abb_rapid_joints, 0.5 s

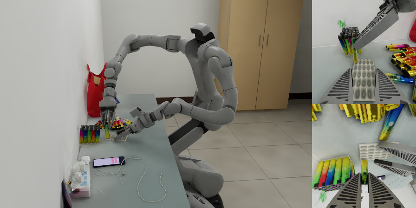R joints 25 -54 -119 -102 -97 20 -13, 438 -29 81, 32 63 -71, -85 53 9, 19. L joints 74 31 29 -127 -33 46 14, 382 -11 19, 72 -45 -52, -53 -85 0, 66. Base. Camera 910 1592 826, -41 -85 -34, -90 44 0
T_ROB_R: MoveAbsJ [25.4,-53.9,-119.3,-101.5,-96.6,20.3,-12.8], vmax, fine, tool0;
T_ROB_R: g_MoveTo 19.3;
T_ROB_L: MoveAbsJ [74.4,31.3,28.8,-127.4,-33.0,46.2,13.7], vmax, fine, tool0;
T_ROB_L: g_MoveTo 65.6;
Set_base [0.0,0.0,0.0];

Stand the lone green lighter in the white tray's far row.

T_ROB_R: MoveAbsJ [24.6,-53.4,-119.3,-100.5,-96.8,19.6,-13.0], vmax, fine, tool0;
T_ROB_R: g_MoveTo 13.1;
T_ROB_L: g_MoveTo 61.1;
